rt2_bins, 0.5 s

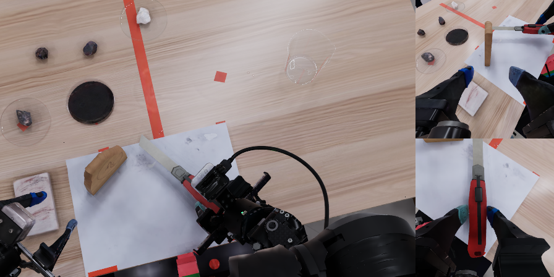R 163 -59 38, 49 38 -79, 55 -83 -6, 30. L 196 176 90, 50 -70 -50, -82 -58 0, 59. Camera 43 -29 912, 24 -6 -97, -24 -97 0

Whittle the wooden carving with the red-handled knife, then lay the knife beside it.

0 129 125 110 118 121 129 255 128 128 128 128 128 128 93
